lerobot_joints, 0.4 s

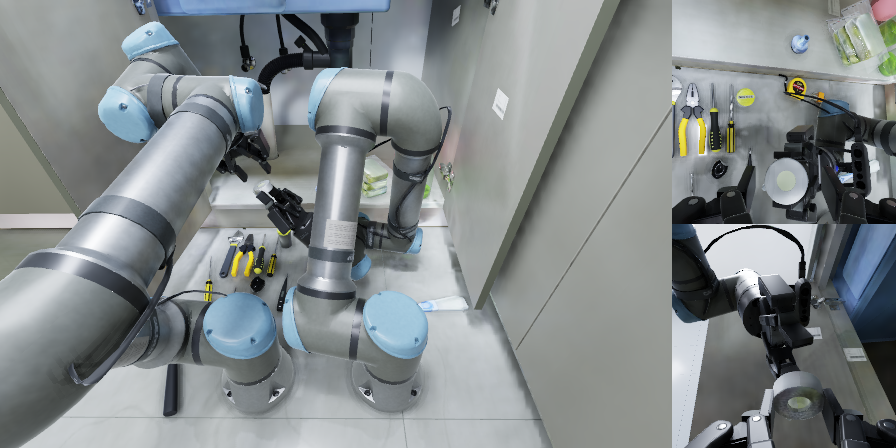R joints 77 -50 132 8 -43 100, 295 131 292, 16 70 70, 99 -11 -12, 42. L joints 83 -126 120 -98 -110 -8, 306 146 336, 21 -38 -90, -5 -93 37, 58. Camera -344 -41 739, 76 1 -65, 0 -100 -2
{"right_j1.pos": 77.2, "right_j2.pos": -50.4, "right_j3.pos": 131.5, "right_j4.pos": 8.0, "right_j5.pos": -43.0, "right_j6.pos": 100.0, "right_grip.pos": 48, "left_j1.pos": 83.4, "left_j2.pos": -125.6, "left_j3.pos": 119.8, "left_j4.pos": -98.4, "left_j5.pos": -110.0, "left_j6.pos": -8.1, "left_grip.pos": 67}

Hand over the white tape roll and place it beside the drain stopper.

{"right_j1.pos": 77.2, "right_j2.pos": -50.4, "right_j3.pos": 131.5, "right_j4.pos": 8.0, "right_j5.pos": -43.0, "right_j6.pos": 100.0, "right_grip.pos": 2, "left_j1.pos": 81.5, "left_j2.pos": -127.3, "left_j3.pos": 123.5, "left_j4.pos": -101.1, "left_j5.pos": -109.5, "left_j6.pos": -10.4, "left_grip.pos": 66}
